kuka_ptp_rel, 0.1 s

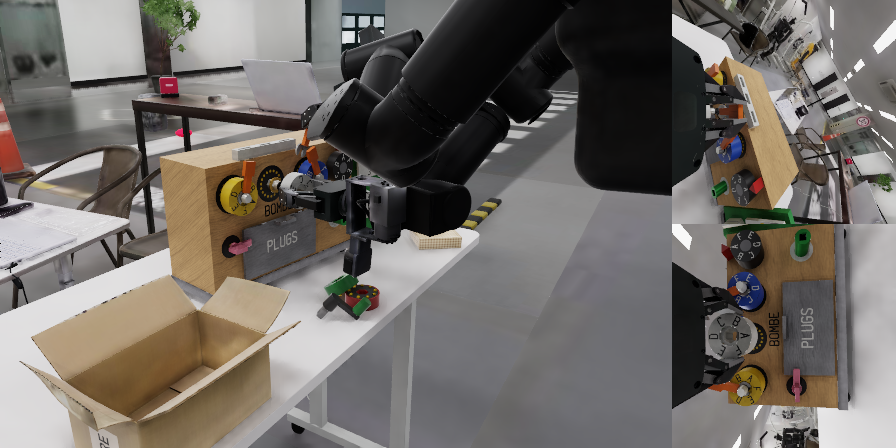R joints -49 -7 106 -64 127 34 80, 514 14 214, 100 -10 0, 10 100 -1, 66. L joints -41 10 -58 -104 58 56 80, 513 -38 334, 91 9 -39, -9 -90 -43, 22. Camera -128 780 500, 55 -76 -33, -81 -58 0

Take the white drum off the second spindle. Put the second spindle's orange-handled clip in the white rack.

R: PTP_REL {A1 0.99, A2 -0.31, A3 -1.58, A4 -0.32, A5 1.67, A6 -1.00, A7 -0.35}
R: GRIP(25.1)
L: PTP_REL {A1 0.36, A2 -0.23, A3 0.32, A4 -0.08, A5 -0.34, A6 0.21, A7 -0.19}
L: GRIP(0.0)
